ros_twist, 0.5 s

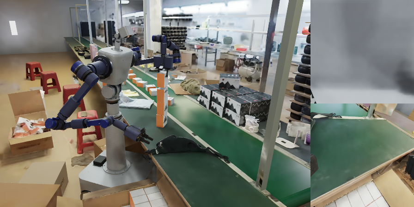R 454 -423 623, 93 2 -36, 12 -96 27, 82. L 351 136 904, -1 0 -100, -100 3 1, 62. Camera 933 -1609 1333, -33 88 -34, 94 35 0

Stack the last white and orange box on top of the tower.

right_twist: {linear: {x: 0.000, y: 0.000, z: 0.000}, angular: {x: 0.00, y: 0.00, z: 0.00}}
right_gripper: {position: 0.082}
left_twist: {linear: {x: -0.001, y: -0.002, z: -0.023}, angular: {x: 0.00, y: 0.00, z: 0.00}}
left_gripper: {position: 0.082}
